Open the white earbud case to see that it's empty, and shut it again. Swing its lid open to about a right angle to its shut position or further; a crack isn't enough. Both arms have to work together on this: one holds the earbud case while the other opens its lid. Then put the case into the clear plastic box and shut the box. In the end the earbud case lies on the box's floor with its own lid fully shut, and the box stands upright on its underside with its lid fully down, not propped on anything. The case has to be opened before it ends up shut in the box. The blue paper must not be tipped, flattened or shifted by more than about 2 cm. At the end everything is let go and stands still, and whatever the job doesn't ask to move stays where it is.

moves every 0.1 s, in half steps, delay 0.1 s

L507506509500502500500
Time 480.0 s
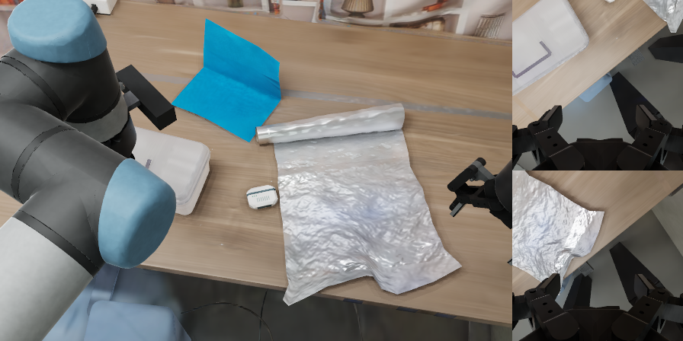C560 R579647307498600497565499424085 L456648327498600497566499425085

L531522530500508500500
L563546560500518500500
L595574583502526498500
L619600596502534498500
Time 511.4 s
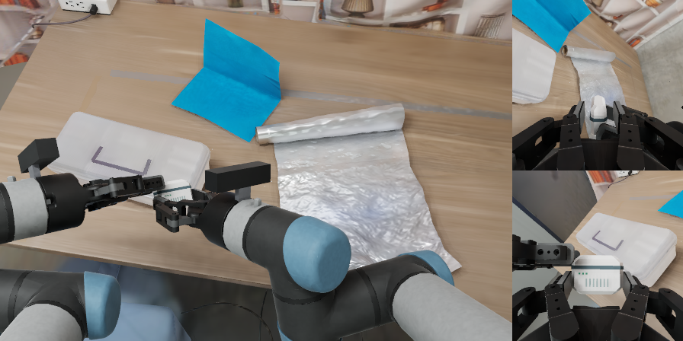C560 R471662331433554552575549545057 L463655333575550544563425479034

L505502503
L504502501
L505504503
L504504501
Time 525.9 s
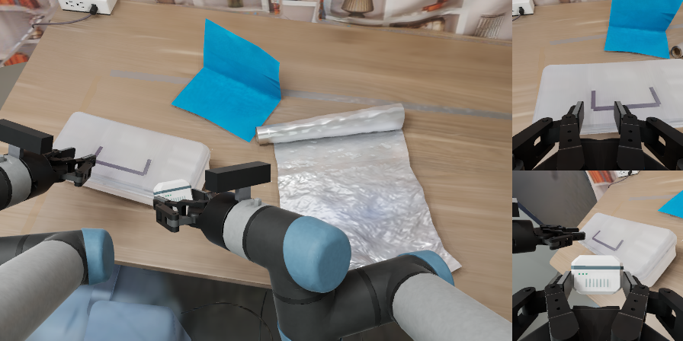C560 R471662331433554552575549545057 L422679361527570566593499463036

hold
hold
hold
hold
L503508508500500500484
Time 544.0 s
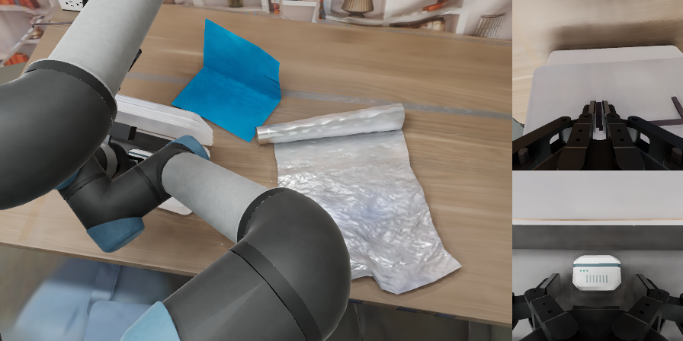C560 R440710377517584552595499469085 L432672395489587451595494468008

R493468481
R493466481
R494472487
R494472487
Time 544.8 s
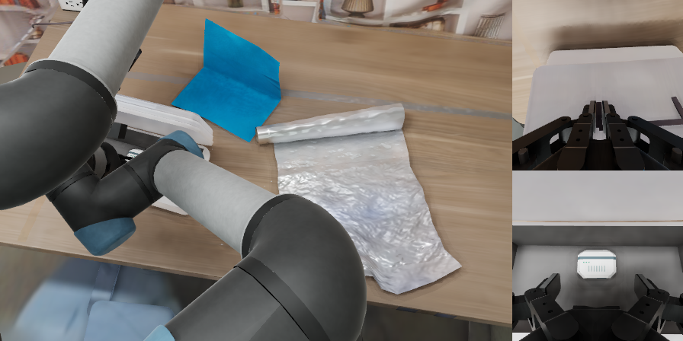C560 R438701372517584552595499469085 L432672396489587451595494468008

R494470485
R494472485
R493470483
R493462481
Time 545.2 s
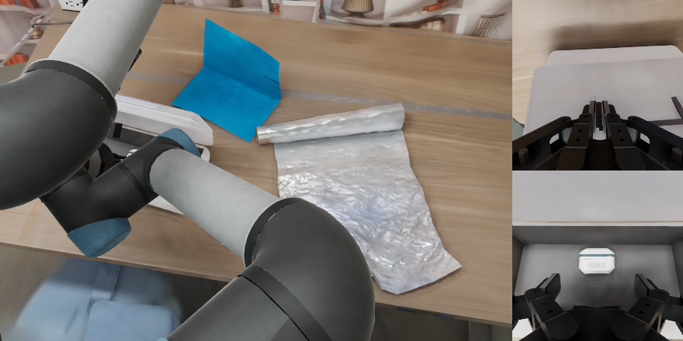C560 R438697370517584552595499469085 L432672396489587451595494468008

R491462481
R491464481
R494472485
R495480493
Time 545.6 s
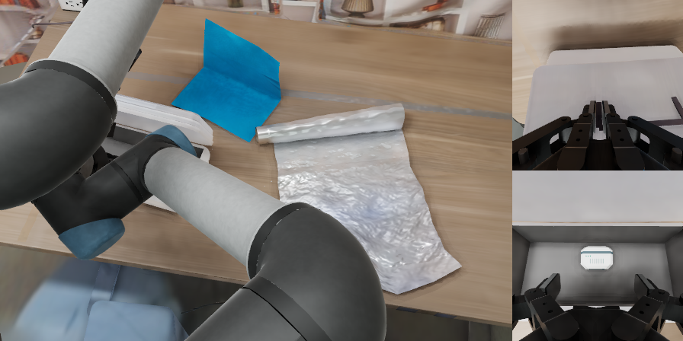C560 R437692367517584552595499469085 L432672396489587451595494468008

R497488496
R498490498
R498490498
R498490498
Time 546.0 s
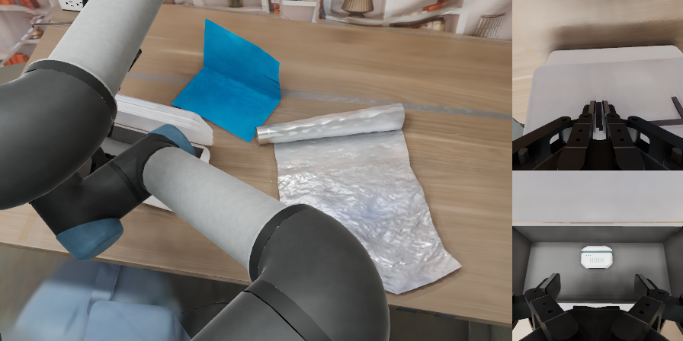C560 R437691366517584552595499469085 L432672396489587451595494468008

R498492498
R498496500
hold
hold
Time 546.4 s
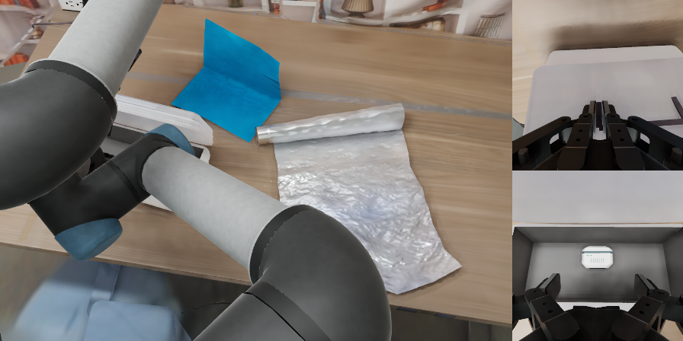C560 R436690366517584552595499469085 L432672396489587451595494468008

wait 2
R510498501498500500500
R543496502493500505500
R587492502484500512500
R629488498477500520500
R655484484473498526500
R665482466474496530500
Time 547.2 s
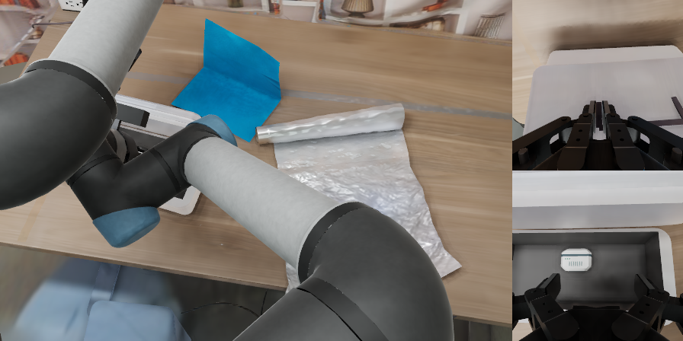C560 R452689366510590543595504470085 L432672396489587451595494468008

R662480448477496536500
R648480434481496537500
R627482425485496538500
R601484427491496534500
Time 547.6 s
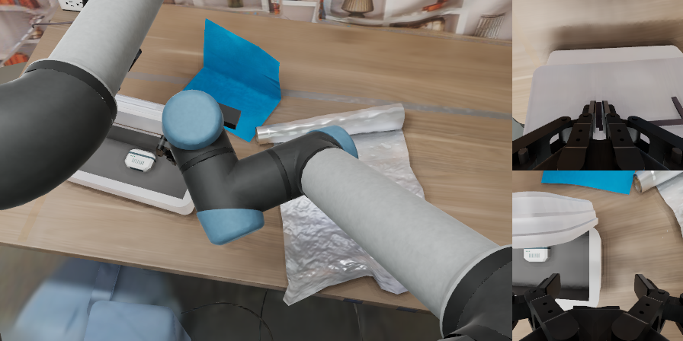C560 R479685356489595530593521471085 L432672396489587451595494468008

R572490439496496527500
R543494461498498516500
R520500483499500508500
R508502497
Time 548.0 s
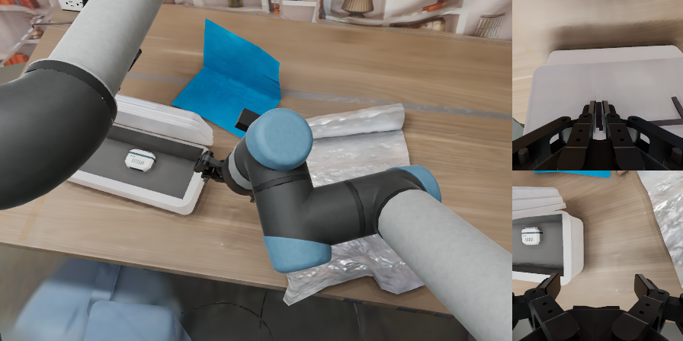C560 R491683346474593527590534472085 L432672396489587451595494468008

R504504497
R504504497
R504504497
R502504500
hold
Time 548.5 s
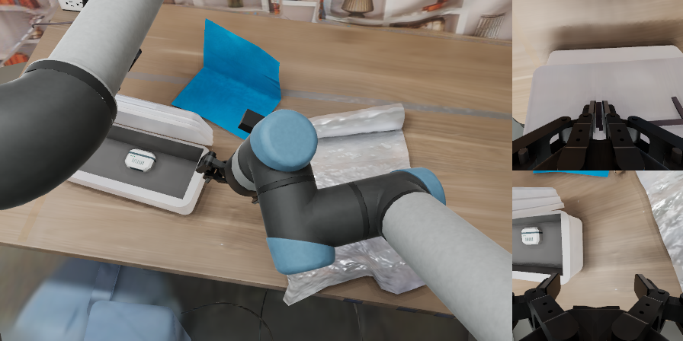C560 R492683346473593527589534471085 L432672396489587451595494468008

hold
L499498496504500497493
L497498490510500497493
L493496483519500493493
L491496477525500492493
